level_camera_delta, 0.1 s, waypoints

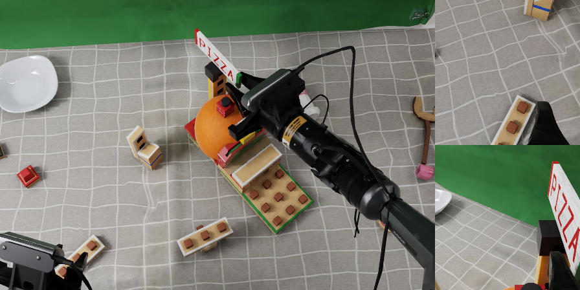R 35 736 410, -61 29 74, 77 1 64, 23. L -218 756 133, 19 71 68, 96 1 -28, 34. Camera 929, 0 92 38, 100 0 0

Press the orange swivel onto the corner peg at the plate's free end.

R545477462491514492501 L500500500500501500499
